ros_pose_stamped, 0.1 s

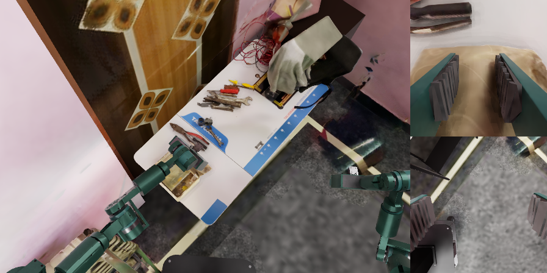R 443 -453 232, 26 0 -97, -1 -100 0, 80. L 570 93 63, 25 -22 -94, -65 -76 1, 30. Camera 71 48 1430, 40 1 -92, 6 -100 2
right_pose: {position: {x: 0.4433, y: -0.4526, z: 0.2317}, orientation: {x: -0.991, y: 0.003, z: -0.131, w: 0.002}}
right_gripper: {position: 0.0800}
left_pose: {position: {x: 0.5702, y: 0.0925, z: 0.0632}, orientation: {x: 0.925, y: -0.340, z: 0.156, w: 0.062}}
left_gripper: {position: 0.0301}

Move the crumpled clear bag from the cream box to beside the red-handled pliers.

right_pose: {position: {x: 0.4431, y: -0.4526, z: 0.2316}, orientation: {x: -0.991, y: 0.003, z: -0.131, w: 0.002}}
left_pose: {position: {x: 0.5708, y: 0.0935, z: 0.0697}, orientation: {x: 0.922, y: -0.339, z: 0.173, w: 0.068}}
left_gripper: {position: 0.0000}
